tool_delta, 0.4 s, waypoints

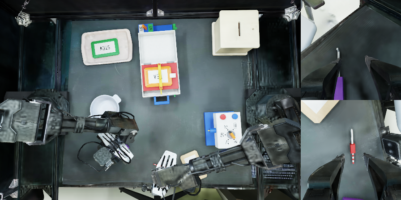R 37 814 -220, 9 98 -16, -33 -12 -94, 31. L -199 806 -172, -56 57 -60, -73 1 68, 40. Camera 871, -2 100 7, 100 2 0

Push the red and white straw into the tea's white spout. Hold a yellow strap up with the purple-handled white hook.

R500505497497506495499 L472466478501500500501
